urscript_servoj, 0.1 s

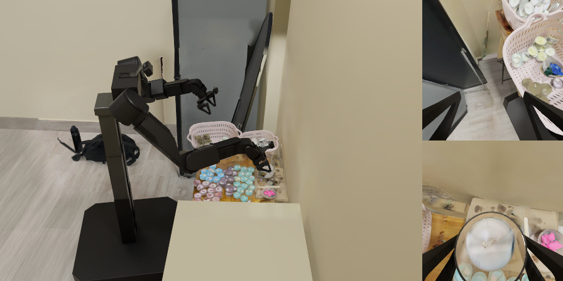R joints -43 9 37 -54 -30 -26 47, 650 -173 76, 66 -5 -75, -6 -100 2, 83. L joints 12 -43 -9 103 48 -9 -71, 438 301 161, 51 -26 -82, -45 -89 0, 99. Camera 133 -1609 1255, 13 82 -56, 99 -16 0
servoj([-0.7458, 0.1521, 0.6427, -0.9439, -0.5207, -0.4460, 0.8121]) # right
rq_move(45) # right
servoj([0.2087, -0.7423, -0.1605, 1.8013, 0.8322, -0.1562, -1.2349]) # left
rq_move(3) # left

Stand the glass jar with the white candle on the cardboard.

servoj([-0.7478, 0.1459, 0.6360, -0.9274, -0.5321, -0.4313, 0.7910]) # right
rq_move(71) # right
